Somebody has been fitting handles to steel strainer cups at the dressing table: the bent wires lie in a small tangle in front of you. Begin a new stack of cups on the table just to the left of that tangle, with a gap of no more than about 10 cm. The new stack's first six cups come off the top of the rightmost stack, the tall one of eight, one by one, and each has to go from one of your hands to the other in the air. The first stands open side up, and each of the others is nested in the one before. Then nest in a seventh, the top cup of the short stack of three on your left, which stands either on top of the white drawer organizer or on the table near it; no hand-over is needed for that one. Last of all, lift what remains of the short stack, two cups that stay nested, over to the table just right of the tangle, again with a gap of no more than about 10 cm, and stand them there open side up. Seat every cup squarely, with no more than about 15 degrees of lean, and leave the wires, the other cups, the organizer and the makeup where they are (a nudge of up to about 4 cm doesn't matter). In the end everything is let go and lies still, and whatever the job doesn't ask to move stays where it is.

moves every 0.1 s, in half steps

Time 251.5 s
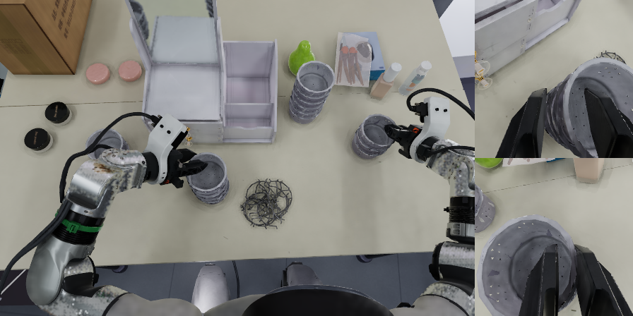C568 R580658330478564573596527505011e583625256 L484647308567565536566471430030e438619254

R502494500 L484454501
R502490500 L476446501
R500480500 L480452501
R496470502 L486466501
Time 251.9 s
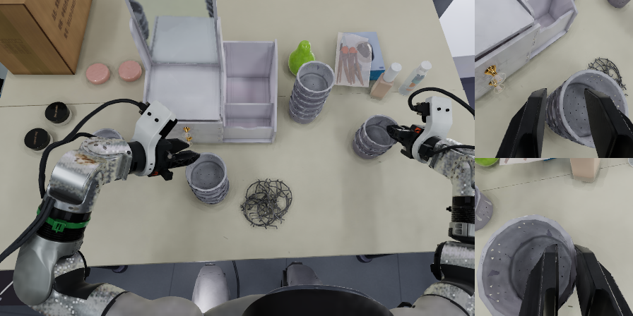C568 R581657330479566572596526504011e583624256 L481639309567565537565473429030e437614254

R494458504 L510476501502496496500
R494452504 L528478504510494493500
R492448502 L544480507517492489500
R488446501 L552486507519492489500
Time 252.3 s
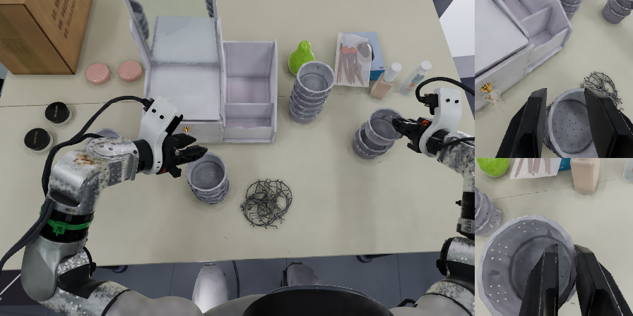C568 R581650330479566572597526504011e584621257 L485635310568560542567474430030e438616256

R455450491508494502490 L557488509519490489500
R423452482514488501490 L559486511521490489500
R392458476520484501490 L563488510520490493500
R384460475524482501490 L567492510518490495500
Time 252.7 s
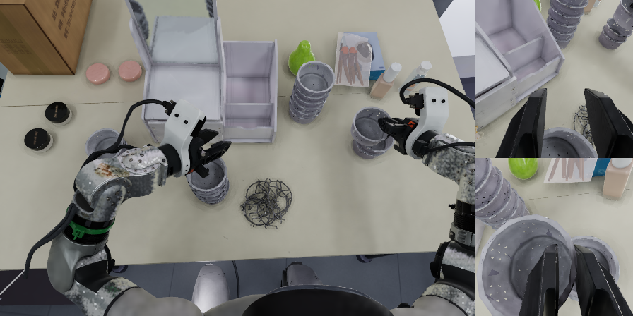C568 R568644327475561575596524512011e582627255 L497632313568549555570480431030e442625259

R386468470524482499490 L571498510514492497500
R386470470526482497490 L573502508512492499500
R384478469524484497490 L571504510508492504500
R384484469522484497490 L571506508506494508500
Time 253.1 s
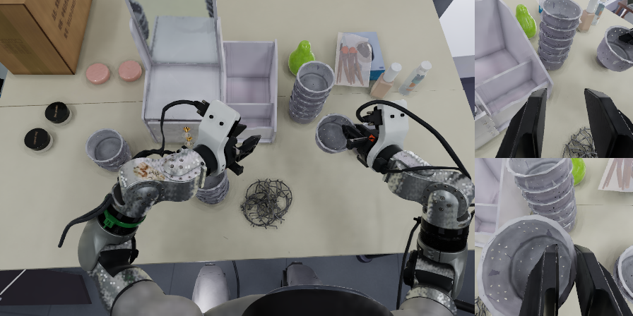C568 R548640322469551580595520524011e576636253 L510630315566543562573485433030e449629265

R392490470520484497490e468534494 L565510508503496510500
R402494472518484497490e472526494 L556514507501496510500
R425498478512488499490 L540516506498496508500
R443498483510492501490 L528514504498496508500
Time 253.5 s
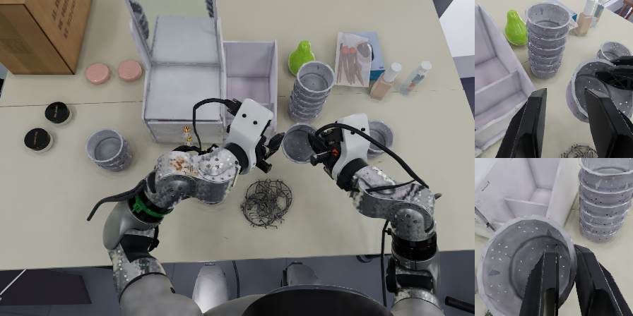C568 R533639317462544581593516534011e571641253 L519631316563544564575490434030e457630271

R473502491 L520524507498498506500
R484502495 L521534509
R492500498 L517540515
R494500498 L517542515
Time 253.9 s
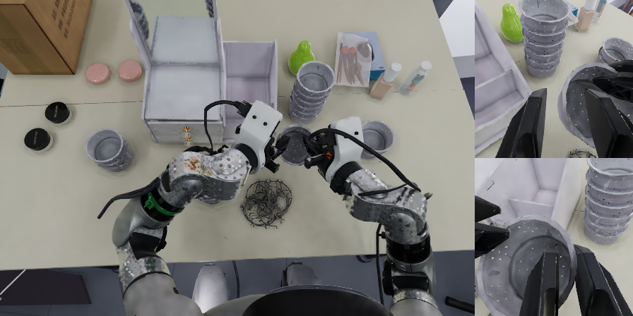C568 R531639317462543582593515535011e570642252 L522635317562545564575490435030e459631271

R494500498 L513534511
R494500498 L508528508
R496500498 L506518504
L504512502
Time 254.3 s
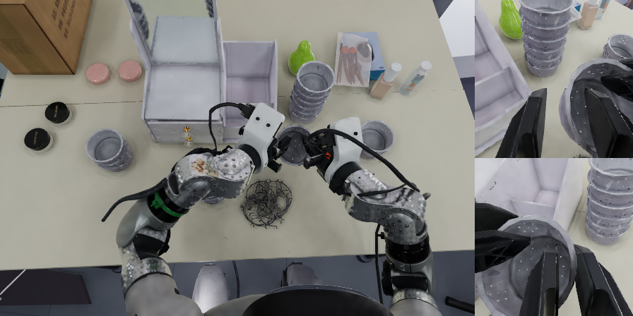C568 R531639317462542582592515535011e569642252 L523639319561546565576490435030e460633271

L504508500
L504506498
L502506498
L504506498
L502506500
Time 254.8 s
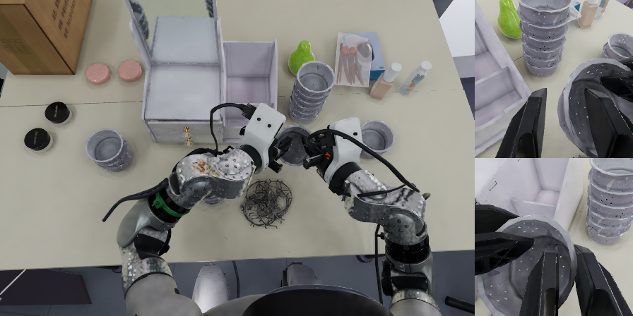C568 R531639316462542582592516535011e569642252 L524640319561546564575490435030e461633271

hold
hold
hold
hold
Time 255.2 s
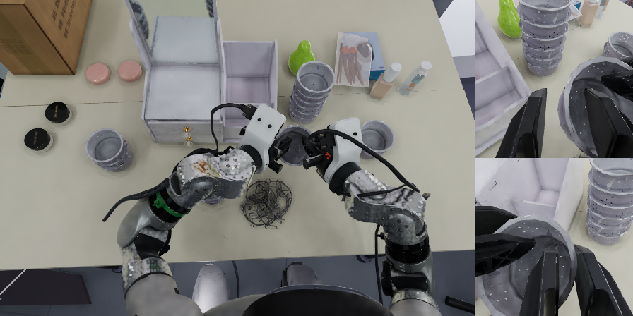C568 R531639316462542582592516535011e569642252 L524640319561546564575491435030e461633271

L500500500500500500470
L500500500500500500470
L500500500500500500484
L496500500500500500490
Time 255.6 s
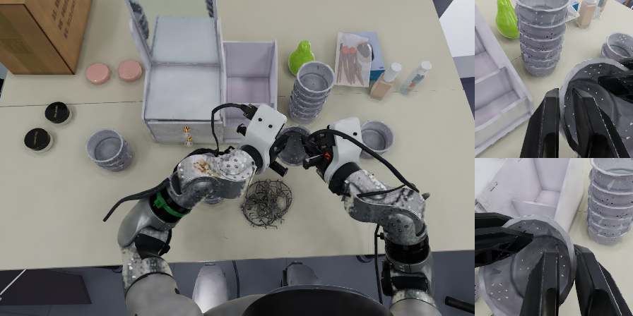C568 R530639316462542582592516535011e569642252 L524640319562546564575490434010e461633271

L496500500500500500490
L498500500500500500490
hold
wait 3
R500500500500500500520
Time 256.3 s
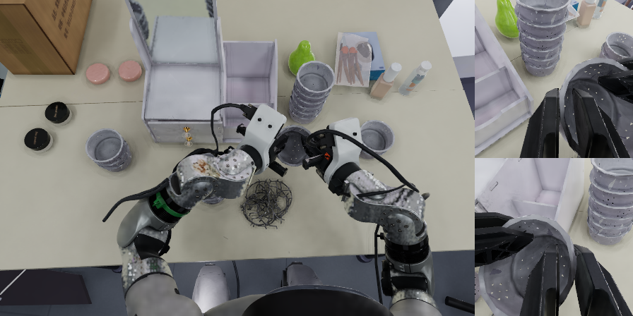C568 R530639316461542582592516535012e569642252 L524640319562546564575490434010e461634271

R500500500500500500520
R500500500500500500515
L504496500
L502496500
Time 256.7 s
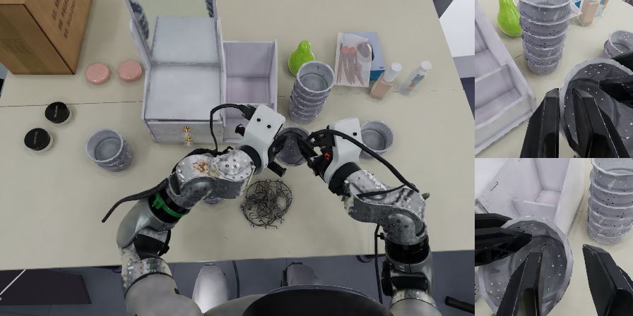C568 R530639316461542582592516535029e569642252 L524641319561546564575491435010e460634271

L502496500
hold
R506488494
R509476489
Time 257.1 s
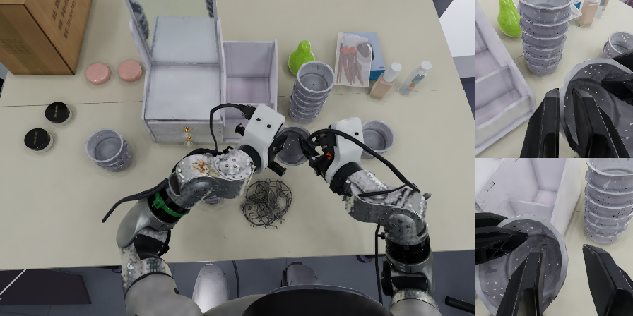C568 R532639316463543583593515534029e570641252 L524640319561546564575490435010e460633270

R511458477
R512446471
R516448467 L478486495494504500491
R518454467502496504500 L455474491488508503491
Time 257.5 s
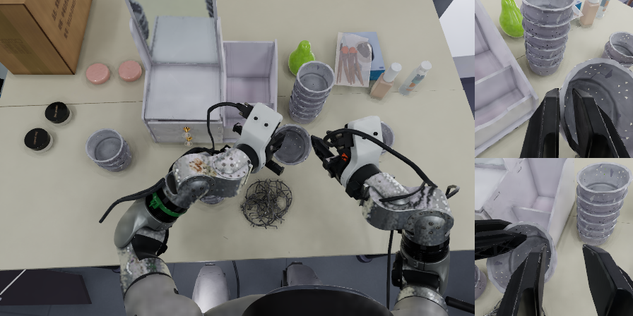C568 R535630312464542583593514534029e573639252 L521639319561547563575490435010e458632270

R540472460515502509500 L426462472478516503491
R564482454527508514500e523530403 L410458459472522502491
R598490458525512509500e528522386 L401468442468524502491
R614486469520512501500 L400476432468524502491
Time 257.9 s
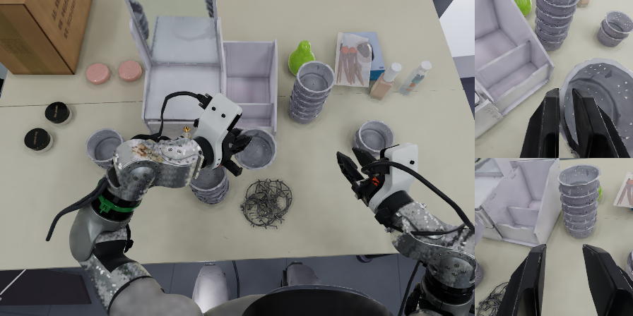C568 R548630304465533588593517531029e578641238 L504633313566557549568483429010e447622266

R621488477510510499500 L416490427470520500491
R627500479500510498500 L424500430474518499491
R631506481496510498500e534460434 L447502447482512497491e463470446
R633508480494510500500e533454440 L454502469490506501491e469464452
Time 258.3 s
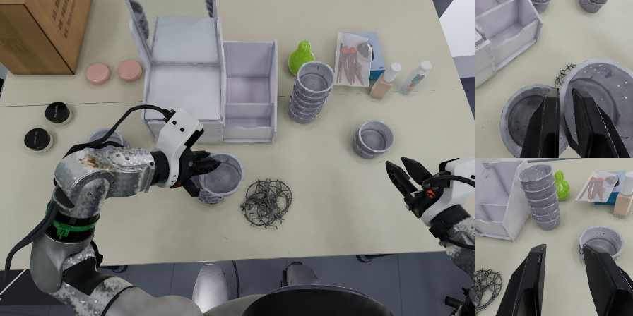C568 R566630300469533589595516527029e583637227 L493633302570563534561472426010e439617258

R621502485496508498500 L479500483
R609498488498508498500 L496502494
R584500489498508498500
R564502490498506500500 L494502502e495482490
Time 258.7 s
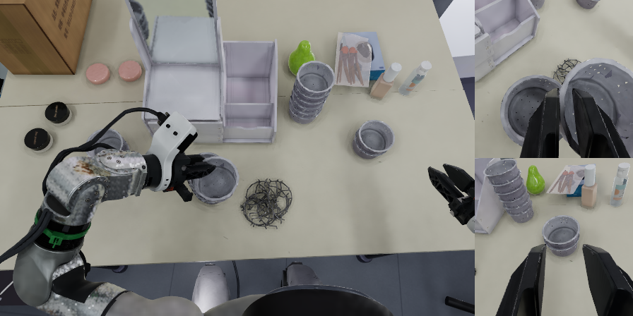C568 R585632297473537589596517522029e587630220 L490632300571563532559471425010e437614254

R536498496 L494504502e495482490
R520498497 L496504500
R510498497
R506498498
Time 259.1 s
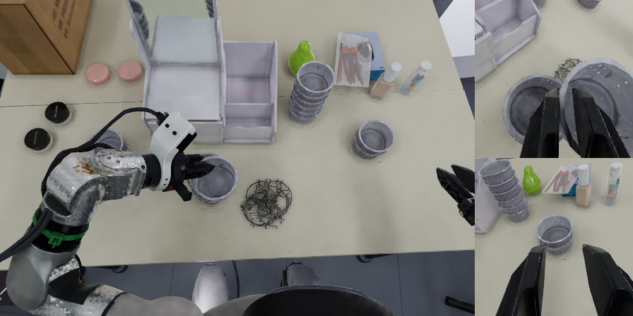C568 R588632297473537589596517522029e587629220 L490633300571563532560471425010e436612253

R506498498
R506498498
R506498498
hold
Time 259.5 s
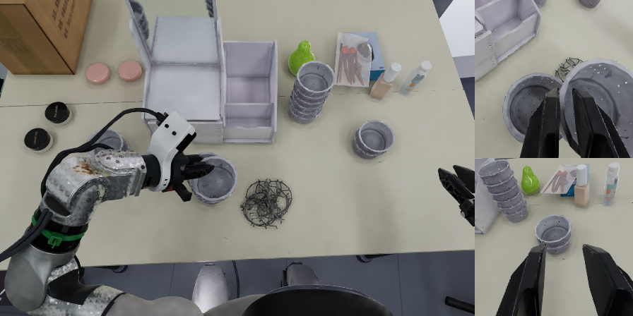C568 R588631297474537589596517521029e587629220 L490633300570564532560471425010e436612253

hold
hold
hold
L489504519
L478510535498500502491
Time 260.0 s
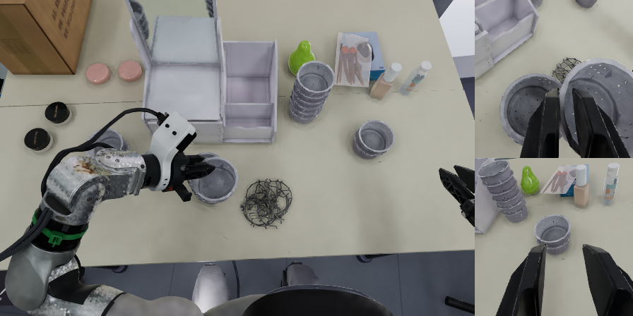C568 R589631297474537589596517521029e588629220 L490633301572563530558470425010e436612254

L467514550500498506491
L465518546498496506491
L474514536
L485520523
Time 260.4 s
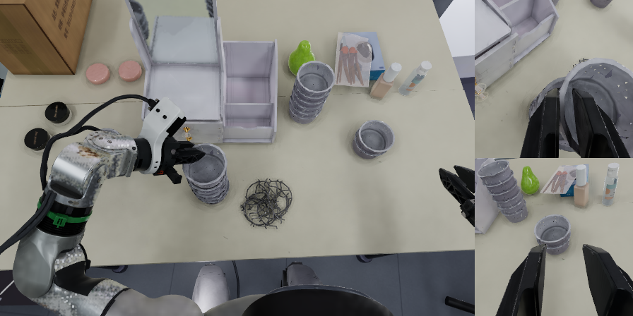C568 R589631297474537589596517521029e588629220 L485635307570565530560470426010e438612257

L495522510
L498522504
L498512504
L500508506
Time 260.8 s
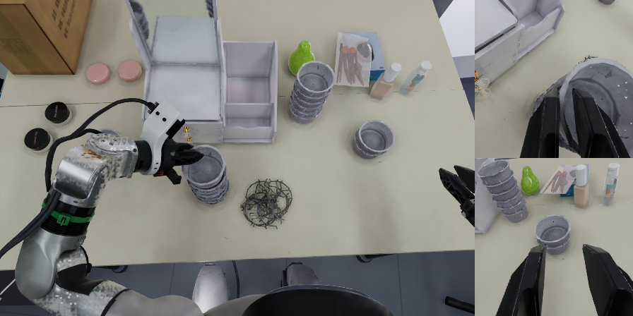C568 R589631297474537589596517521029e588629220 L485639308570565531561469427010e438614256

L500510504
L500516502
L500516502
L502512504
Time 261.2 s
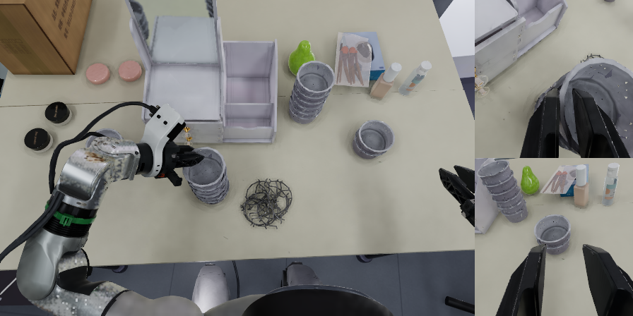C568 R589631297474537589596517521029e588629220 L485642308570564531561469427010e438615255

L500506504
hold
hold
hold
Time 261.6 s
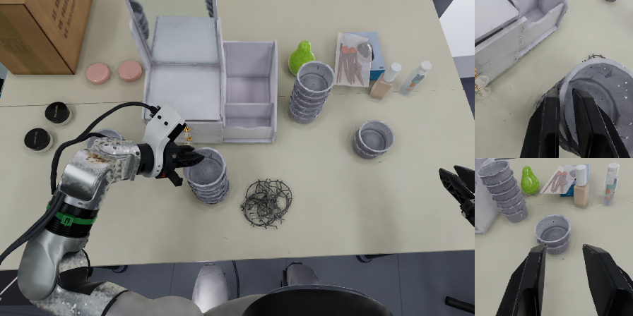C568 R589631297474537589596517521029e588629220 L485642308570564531561469427010e438615255

hold
hold
hold
L502500500500500500529
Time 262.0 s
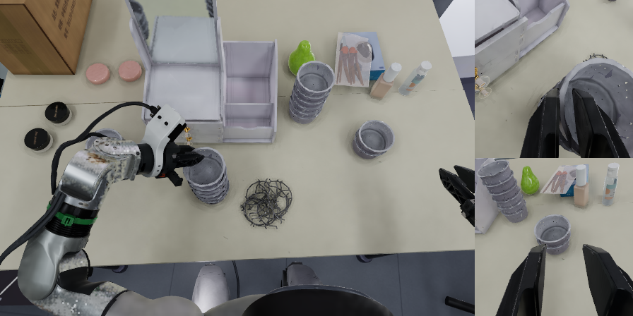C568 R589631297474537589596517521029e588629220 L484642308570564531561470426013e438615255

L502500500500500500529
L500500500500500500521
hold
hold
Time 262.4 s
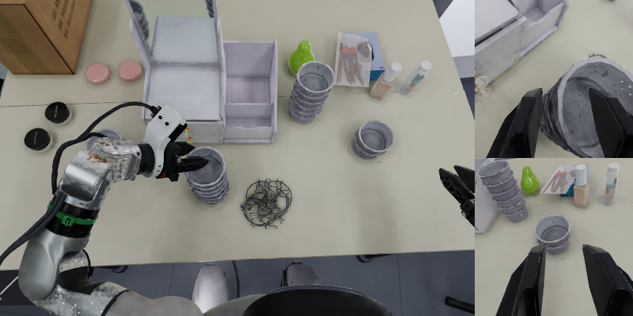C568 R589631297474537589596517521029e588629220 L485642308570565531561470426037e438615256

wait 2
L494486502
L490472503
L480454503
L476448503
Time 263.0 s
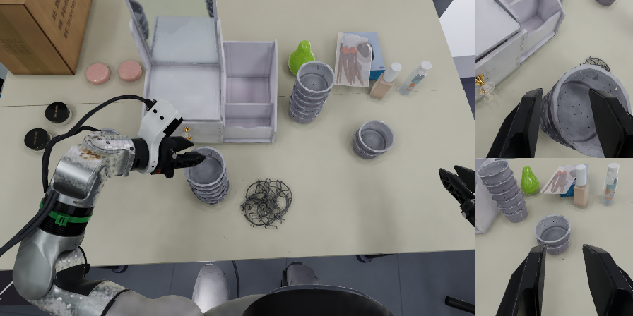C568 R589631297474537589596517521029e588629220 L483636309570564531560471425037e437612256

L468454506498496502500
L462462508496492500500
L427490526496476500500
L400512542498462500500
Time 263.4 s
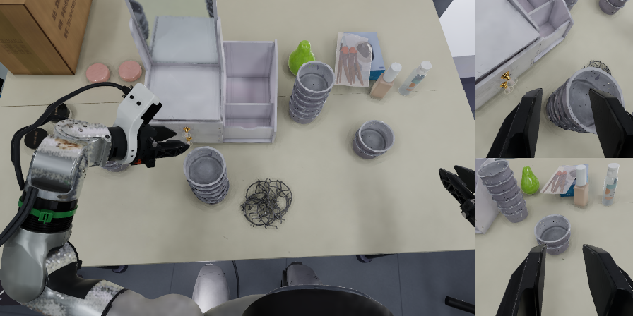C568 R589631297474537589596517521029e588629220 L475630312567564536565471430037e437608255

L381526549500454500500
L378528547500452500500
L376530537502452500500
L373534529500450500500
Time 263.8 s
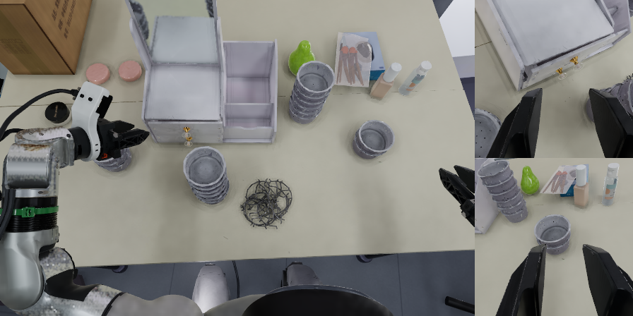C568 R589631297474537589596517521029e588629220 L454636319555565553582470451037e436608253

L371536517500452500500
L369530515504452502500
L380534505502456500500
L392532500502460500500
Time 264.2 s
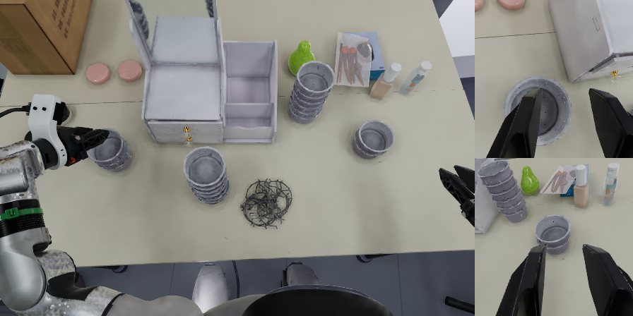C568 R589631297474537589596517521029e588629220 L433642322538564567592471476037e436610253

L418524497500470500500
L440520495498478500500
L466512496498488502500
L482510495496494502500
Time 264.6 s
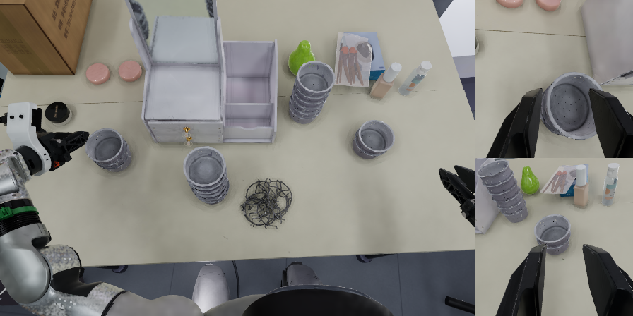C568 R589631297474537589596517521029e588629220 L423644322530563572595471487037e437611255

L494506496
L496506496
L498504496
L498504498
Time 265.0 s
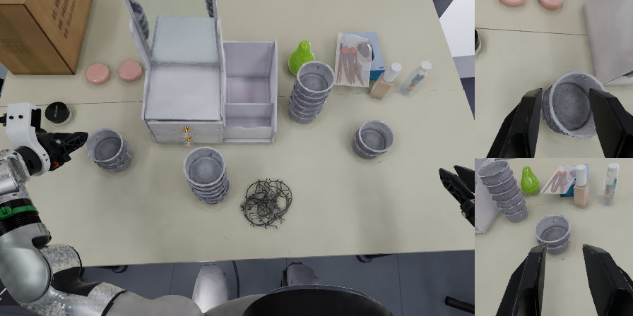C568 R589631297474537589596517521029e588629220 L423645322529564571595471487037e437611255

hold
hold
hold
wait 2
L498522506500492500500
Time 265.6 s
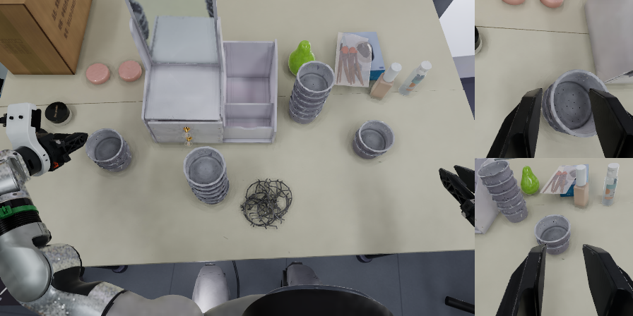C568 R589631297474537589596517521029e588629220 L422646322528565571595472488037e437611255

L497538510500484500500
L499538514504484498500
L507522518506492498500
L509518516506496498500
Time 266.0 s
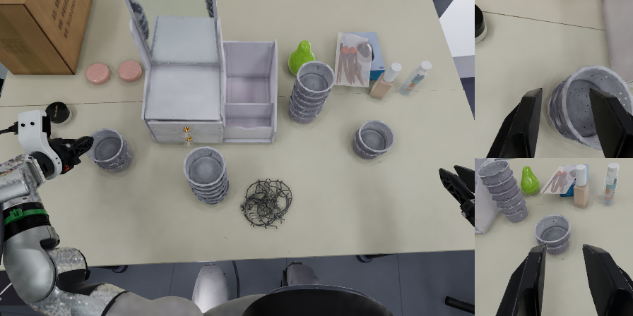C568 R589631297474537589596517521029e588629220 L422653323523566572596472496037e437615255

L511518511
L506510506
L506506506
L506508506
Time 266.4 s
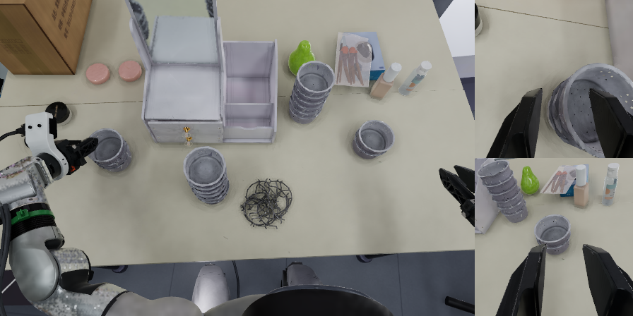C568 R589631297474537589596517521029e588629220 L423656324522565572596472496037e438617255

L506510508
L506512508
L502514506
L502510502
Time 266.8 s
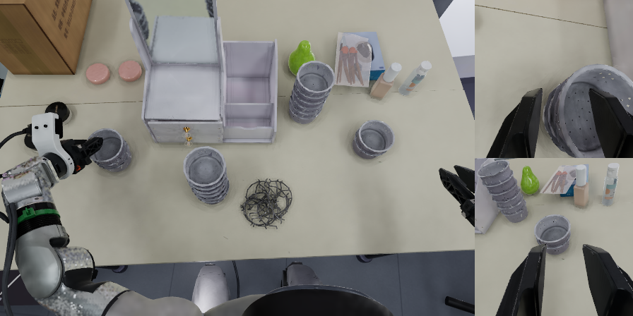C568 R589631297474537589596517521029e588629220 L425658325523564573595471496037e438618255

L498504500
hold
hold
hold
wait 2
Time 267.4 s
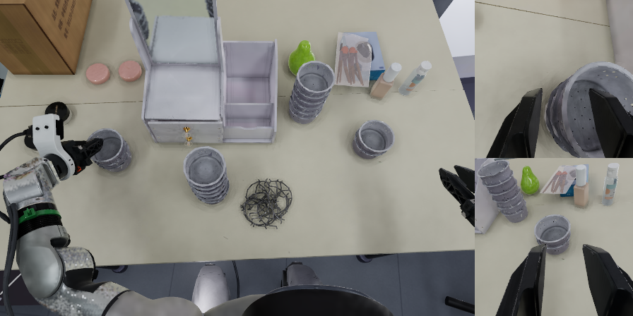C568 R589631297474537589596517521029e588629220 L424659325523565573596471496037e438618255

L500498502502500502463
L500498502500500502463
L500498500500500500477
L500500500500500498490
